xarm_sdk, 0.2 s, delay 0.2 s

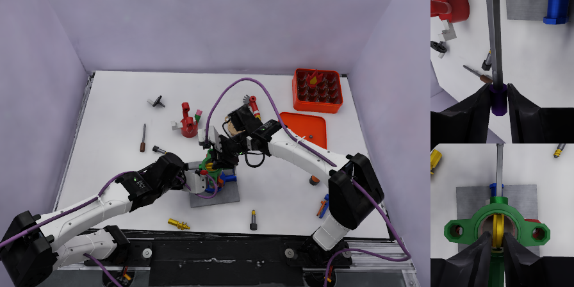R 247 14 146, -7 76 -65, 100 9 1, 12. L 240 154 120, 63 -26 -73, -77 -4 -64, 17. Camera -166 15 965, 51 0 -86, 0 -100 0
right.set_servo_cartesian([247.4, 14.1, 146.5, 179.4, -49.7, 95.7])
right.set_gripper_position(115)
left.set_servo_cartesian([239.6, 154.2, 120.3, -138.8, -13.2, -98.1])
left.set_gripper_position(164)

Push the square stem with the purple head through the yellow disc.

right.set_servo_cartesian([248.0, -3.0, 171.3, 183.0, -49.3, 93.4])
right.set_gripper_position(116)
left.set_servo_cartesian([238.7, 153.2, 119.6, -138.9, -13.3, -98.2])
left.set_gripper_position(0)
